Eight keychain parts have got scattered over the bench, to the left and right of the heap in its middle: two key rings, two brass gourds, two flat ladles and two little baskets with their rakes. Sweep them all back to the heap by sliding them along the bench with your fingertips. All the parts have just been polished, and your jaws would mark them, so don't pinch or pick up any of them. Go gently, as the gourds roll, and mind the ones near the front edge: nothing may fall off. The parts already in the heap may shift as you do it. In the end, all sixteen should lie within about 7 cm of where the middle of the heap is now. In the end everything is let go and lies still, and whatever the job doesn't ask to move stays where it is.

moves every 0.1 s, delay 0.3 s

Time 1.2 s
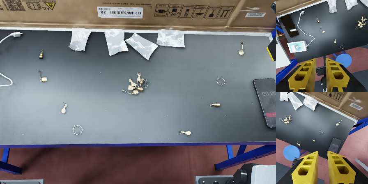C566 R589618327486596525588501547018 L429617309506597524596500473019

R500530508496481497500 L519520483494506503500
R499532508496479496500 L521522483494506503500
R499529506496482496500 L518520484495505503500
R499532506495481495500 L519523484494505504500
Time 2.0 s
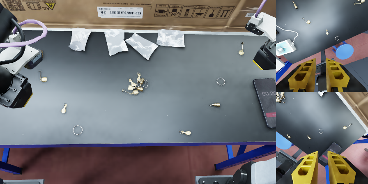C566 R589636332486598512569501572018 L443631299504600508590500456019

R500530505496482495500 L517526486493506505500
R500534504495481494500 L518527485493506506500
R500534505496479493500 L520527484493506506500
R500530504496482494500 L517523484493505506500
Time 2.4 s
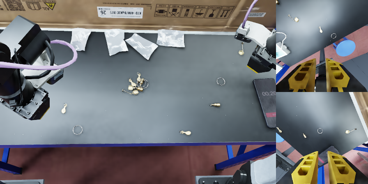C566 R590643333489599507557500582018 L449638295501600502586500449019

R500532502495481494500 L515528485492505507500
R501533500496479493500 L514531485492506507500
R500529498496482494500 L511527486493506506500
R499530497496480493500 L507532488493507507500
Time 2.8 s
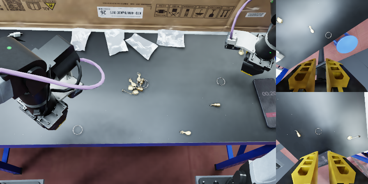C566 R590653336494600503541499591018 L457648291496600495580500440019

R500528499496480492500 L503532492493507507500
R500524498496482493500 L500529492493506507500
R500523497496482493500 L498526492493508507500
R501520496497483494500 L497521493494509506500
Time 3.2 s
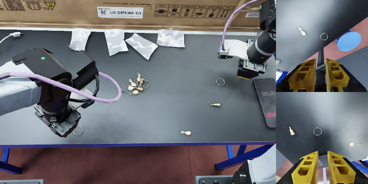C566 R590661337499600502525499597018 L462657289490599489576500435019

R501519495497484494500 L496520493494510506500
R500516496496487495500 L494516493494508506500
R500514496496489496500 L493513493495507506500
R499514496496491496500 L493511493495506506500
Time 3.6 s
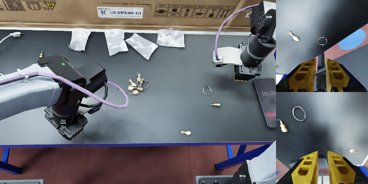C566 R590666337505600502511498599018 L463664288486598485573500432019

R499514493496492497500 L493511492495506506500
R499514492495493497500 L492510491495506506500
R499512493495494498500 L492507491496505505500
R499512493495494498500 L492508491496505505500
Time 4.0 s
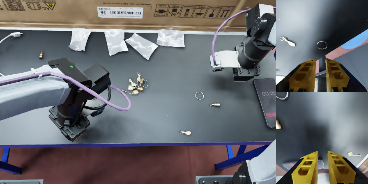C566 R590668338509600504500496600018 L463669289483597483570500428019

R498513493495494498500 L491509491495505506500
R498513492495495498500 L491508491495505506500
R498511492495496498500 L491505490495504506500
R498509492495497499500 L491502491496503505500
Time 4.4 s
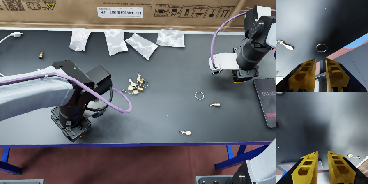C566 R590670338510599504496496600018 L463671289482597483568500427019

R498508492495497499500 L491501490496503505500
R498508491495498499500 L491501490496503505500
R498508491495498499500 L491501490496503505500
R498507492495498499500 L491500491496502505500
